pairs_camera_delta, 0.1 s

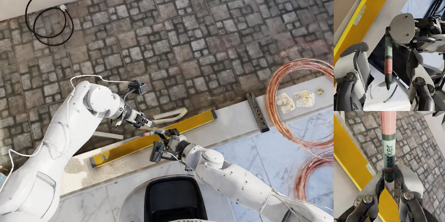R -25 85 982, -68 -40 61, 26 -91 -31, 12. L -74 45 924, 59 35 73, 73 17 -67, 47. Camera 1099, 0 -23 -97

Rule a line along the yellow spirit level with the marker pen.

R: position x=+0 y=+0 z=+0 rotation rx=-0.1 ry=+0.0 rz=+0.1 grip=-12 | L: position x=+1 y=+6 z=+2 rotation rx=+0.1 ry=+0.1 rz=+0.4 grip=-14
